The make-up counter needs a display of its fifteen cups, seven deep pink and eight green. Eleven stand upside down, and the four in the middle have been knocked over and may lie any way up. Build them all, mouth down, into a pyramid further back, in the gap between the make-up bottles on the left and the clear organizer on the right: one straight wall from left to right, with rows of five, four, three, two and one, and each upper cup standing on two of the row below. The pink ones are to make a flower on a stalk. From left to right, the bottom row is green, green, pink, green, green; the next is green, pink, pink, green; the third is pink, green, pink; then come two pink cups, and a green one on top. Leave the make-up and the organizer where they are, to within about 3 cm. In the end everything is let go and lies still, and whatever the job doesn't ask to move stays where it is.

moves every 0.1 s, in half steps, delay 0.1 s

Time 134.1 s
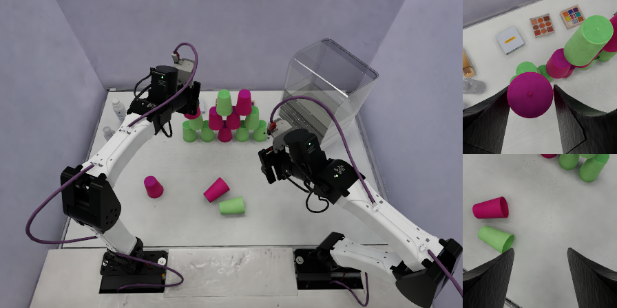C558 R529675354455560566582498557062 L468667408530549582594500466049

R512526484503506504500 L530504525501506498490
R512524488501506503500 L531506523501506498490
R511518492501506503500 L527500522502506496490
R509512495501506503500 L528490520504506495490
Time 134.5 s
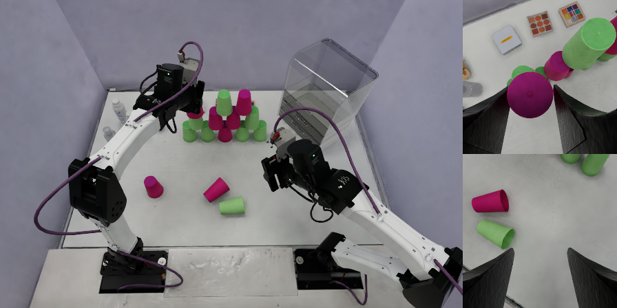C558 R531678351455559567582498557062 L470671411530552580594500465049

R507514494501506503500 L526488519506506496490
R508516493 L526490519506506496490
R508516493 L526492519506506496490
R507512499 L525488518506506496490
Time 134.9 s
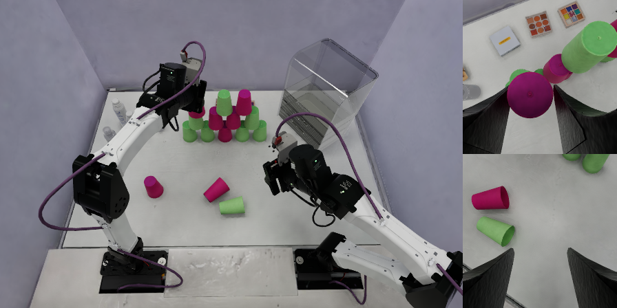C558 R532680349454559567582499558062 L472672413530553579593500464049

R505508503 L524484515507504494490
R504506506 L521478512509504495490
R504504506 L520476509509504495490
R504504506 L519476511509504495490
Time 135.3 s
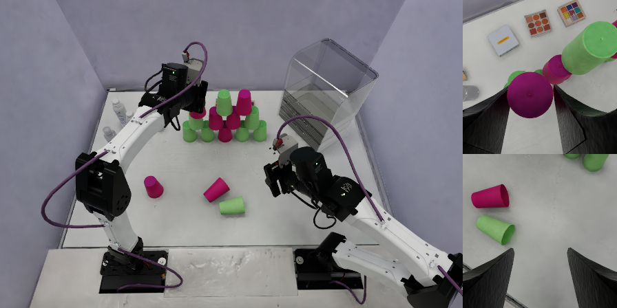C558 R532681348454558567582499557062 L472673413530554579593500464049

R505504504 L519476511509504495490
R505504504 L517478510509504495490
R503504504 L514484509506504496490
L507492508
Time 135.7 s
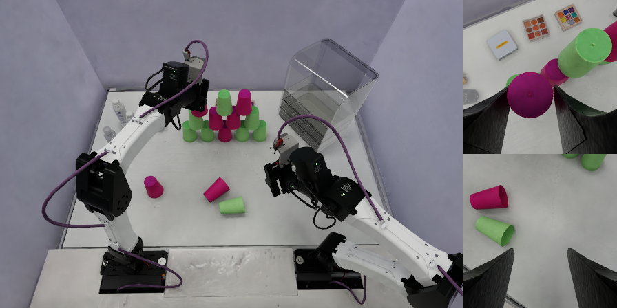C558 R533681348455558568583499556062 L474671414532552579593500463049

L502494505
hold
hold
hold
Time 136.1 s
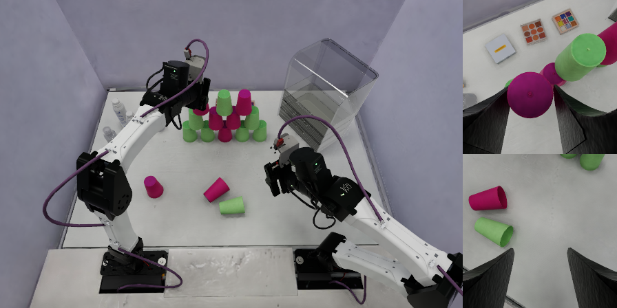C558 R533681349456558568584499555062 L475671415533550580592499462049

hold
L500500509
L503502517503498499490
L506506525
L508514526
L505518522
L503518517
